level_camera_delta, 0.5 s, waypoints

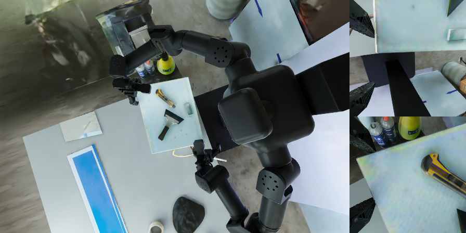R -213 1173 240, 17 99 0, -13 2 -99, 95. L 201 1158 -55, 25 84 49, 92 -36 15, 95. Camera 1345, 0 100 9, 100 0 0

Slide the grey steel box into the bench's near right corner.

R502499490498495500499 L515492527507505499499
